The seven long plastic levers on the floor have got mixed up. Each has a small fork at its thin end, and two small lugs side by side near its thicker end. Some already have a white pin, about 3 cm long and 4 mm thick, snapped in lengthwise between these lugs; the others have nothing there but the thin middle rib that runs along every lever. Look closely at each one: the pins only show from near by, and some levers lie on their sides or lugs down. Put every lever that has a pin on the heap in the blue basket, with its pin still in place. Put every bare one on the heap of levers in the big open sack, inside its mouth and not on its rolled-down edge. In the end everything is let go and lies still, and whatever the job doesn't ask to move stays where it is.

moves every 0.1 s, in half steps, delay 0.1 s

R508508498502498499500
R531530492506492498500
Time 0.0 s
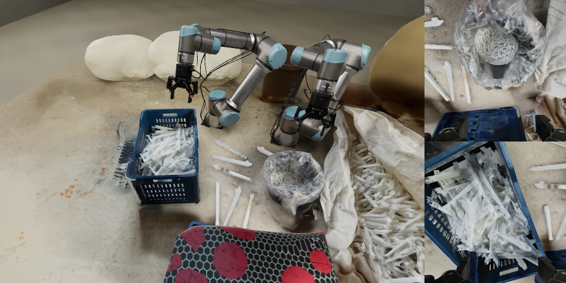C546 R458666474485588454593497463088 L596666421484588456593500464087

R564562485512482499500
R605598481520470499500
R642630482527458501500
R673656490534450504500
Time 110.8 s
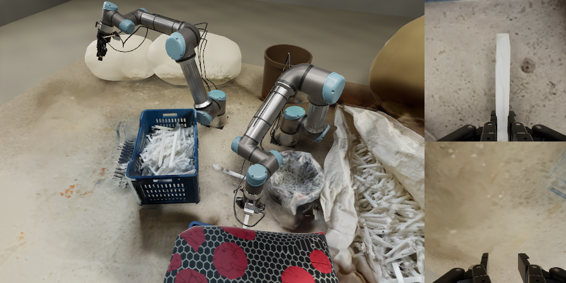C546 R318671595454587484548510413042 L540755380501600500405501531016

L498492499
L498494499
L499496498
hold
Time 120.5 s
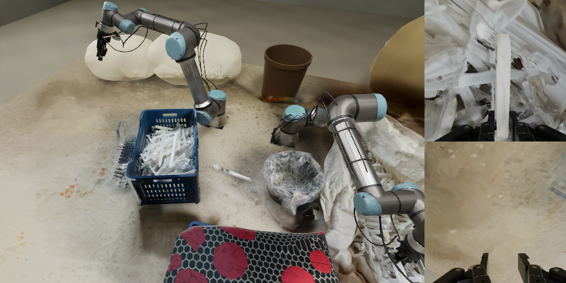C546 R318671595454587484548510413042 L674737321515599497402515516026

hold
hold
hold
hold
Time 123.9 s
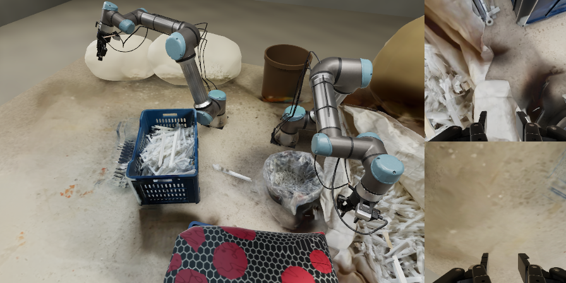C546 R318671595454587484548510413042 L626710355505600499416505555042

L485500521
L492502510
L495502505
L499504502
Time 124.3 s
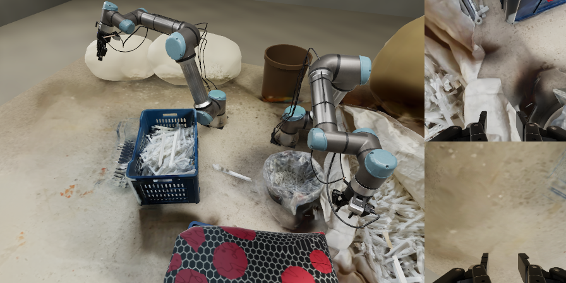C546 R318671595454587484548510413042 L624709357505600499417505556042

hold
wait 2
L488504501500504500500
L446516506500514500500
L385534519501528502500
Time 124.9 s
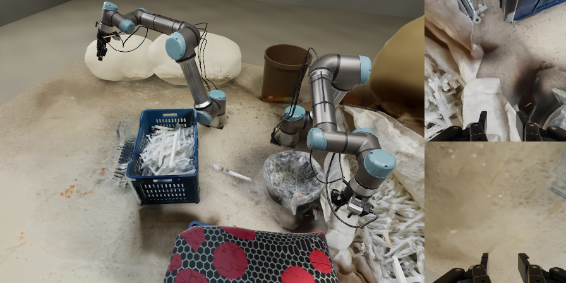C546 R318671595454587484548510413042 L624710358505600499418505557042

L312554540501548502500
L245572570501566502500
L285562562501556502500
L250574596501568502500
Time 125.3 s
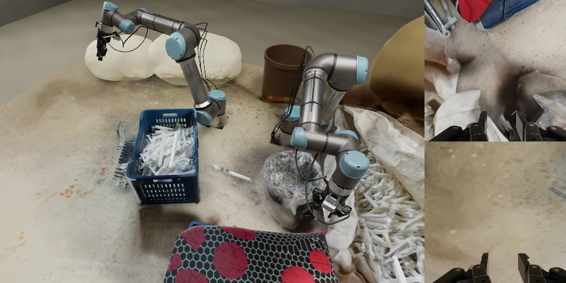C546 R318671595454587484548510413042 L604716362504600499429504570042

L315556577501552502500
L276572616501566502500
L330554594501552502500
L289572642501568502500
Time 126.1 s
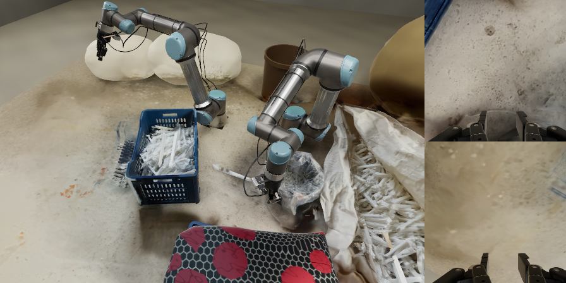C546 R318671595454587484548510413042 L553733390502600499475502597042

L329582716503580503500
L363566682501566502500
L370572707502572501500
L388570713502572501500
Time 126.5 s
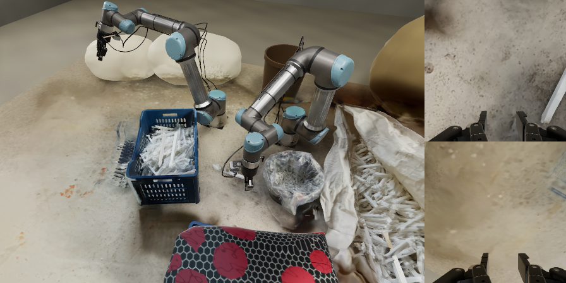C546 R318671595454587484548510413042 L537741410501600499500501600042

L403570715502572501500
L423562698502566501500
L447548654501552502500
L469532603501534502500
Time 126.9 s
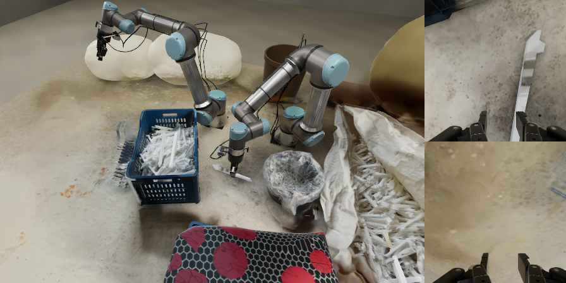C546 R318671595454587484548510413042 L524749435501600500529500596042

L483518560501520502500
L492508531501510502500
L495504514
L497500505
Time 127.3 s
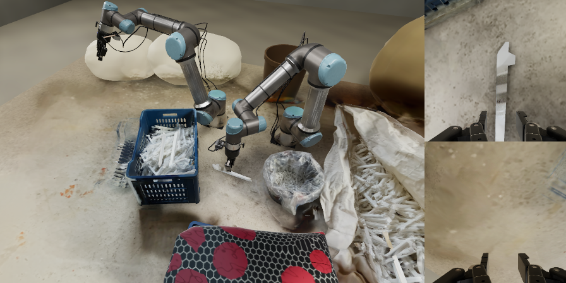C546 R318671595454587484548510413042 L522752444500600500539500592042

hold
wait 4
L499512498
L499524498
L498536499
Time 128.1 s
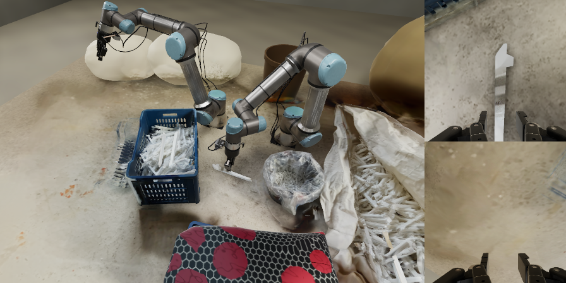C546 R318671595454587484548510413042 L521752445499600500540500592042

L499546498
L499546498
L500548500
L500548500
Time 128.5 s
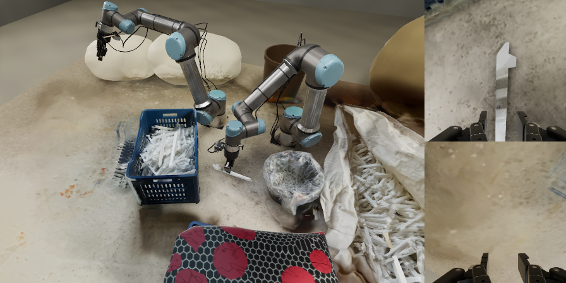C546 R318671595454587484548510413042 L521756444499600500540500592042

L502542499
L502536499
L502528499
L502524499
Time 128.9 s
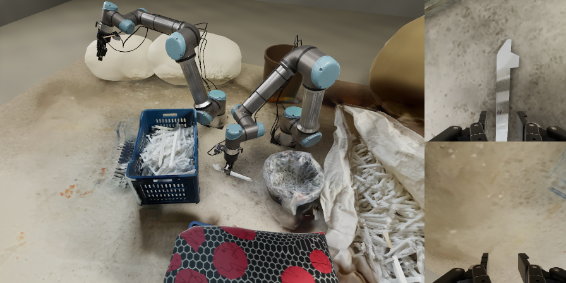C546 R318671595454587484548510413042 L521761444499600500540500592042

L502522499
L502516499499500498460
L502512499499500498460
L502508499499500498460
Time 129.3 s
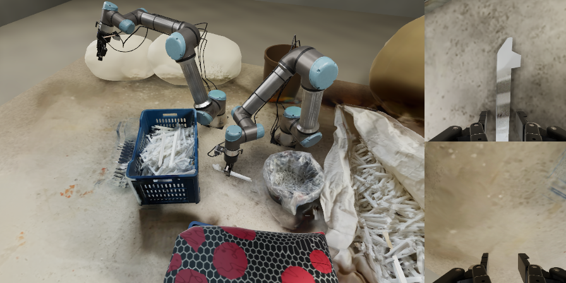C546 R318671595454587484548510413042 L521764444499600500540500592042

L502506501
L502504501500500500473
L502502501500500500483
L502502501500500500483
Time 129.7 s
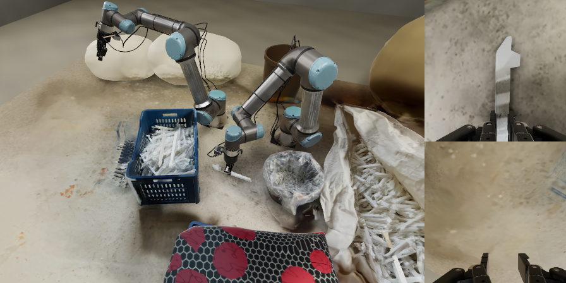C546 R318671595454587484548510413042 L521764444500600500540500592017

L502502501500500500483
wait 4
L502490501
L502478501
L502466501
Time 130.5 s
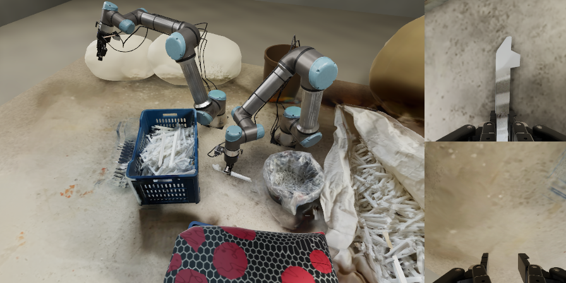C546 R318671595454587484548510413042 L521764444499600500540500592017

L500456500
L498450499
L498448499
L498452499
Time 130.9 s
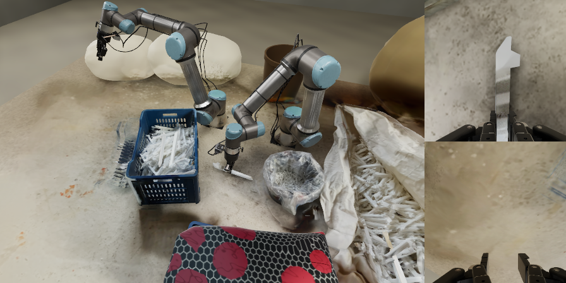C546 R318671595454587484548510413042 L521760445500600500540500592017

L498462501
L500474500
L500484500
L500492500
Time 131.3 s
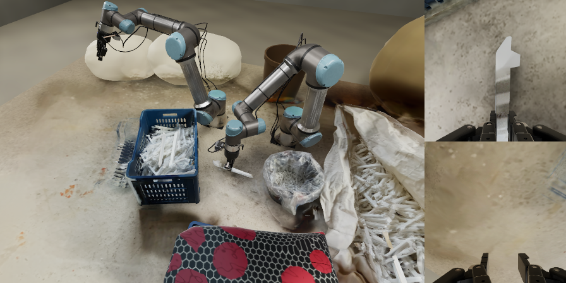C546 R318671595454587484548510413042 L521755445500600500540500592017

L498494499
L498496499
L498496499
hold
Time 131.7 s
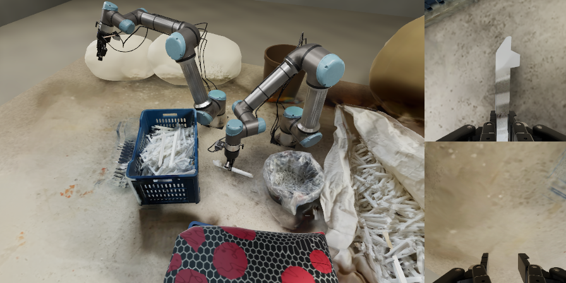C546 R318671595454587484548510413042 L521754444500600500540500592017

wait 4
L501498496
L502492483499504498490
L505478464499508498490
L509464438499514498490
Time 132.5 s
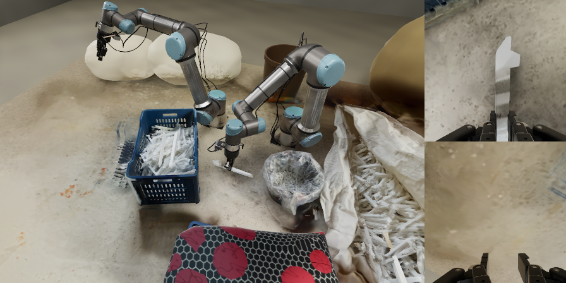C546 R318671595454587484548510413042 L521753443500600500541500591017

L516446411499520498490
L526430386499526498490
L539412364499530498490
L555396347499534496490
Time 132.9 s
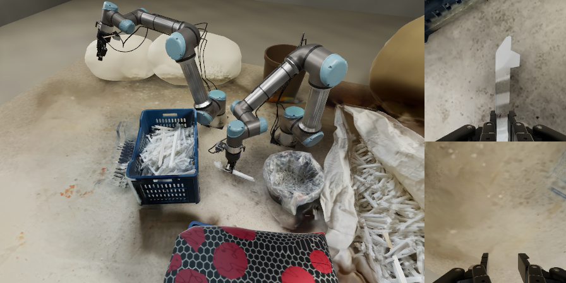C546 R318671595454587484548510413042 L523747434500600500547500588017

L574382332499538496490
L593370325499540496490
L615360321499544496490
L634352323499544496490
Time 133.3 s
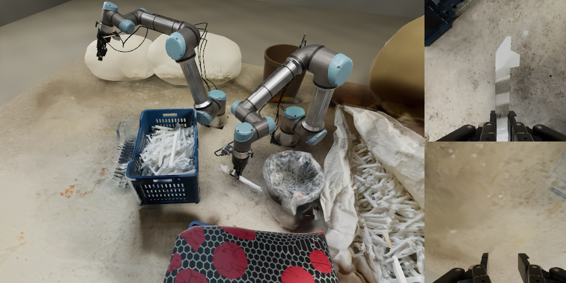C546 R318671595454587484548510413042 L530734415501600499560500580017

L610386366499534496490
L625384375501534496490
L637380382501536496490
L656370383501538496490
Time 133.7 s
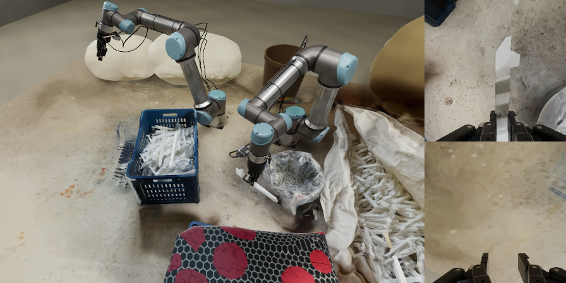C546 R318671595454587484548510413042 L546716395503600498573499568017

L672364389501540496490
L677364402503538495490
L675372417503536495490
L663384435503532497490
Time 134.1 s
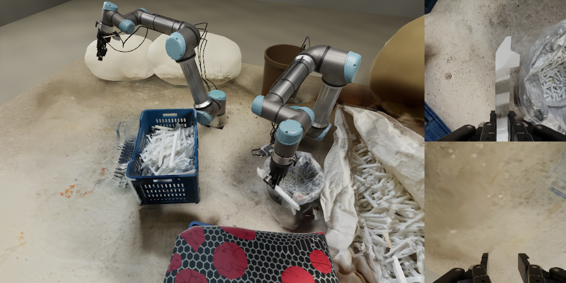C546 R318671595454587484548510413042 L566700381504600498583498555017

L644400450503528497490
L619420465501522498490
L587442475501516498490
L556464485501510498490
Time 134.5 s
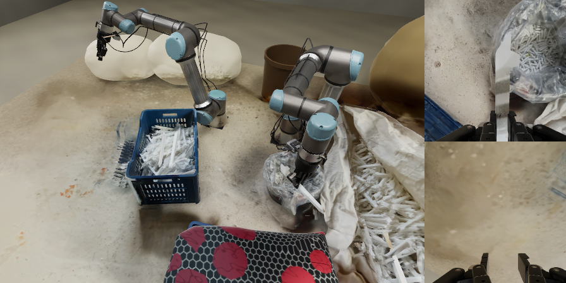C546 R318671595454587484548510413042 L582689376505600499588496547017

L531480492500506500490
L515492496
L508498498
hold
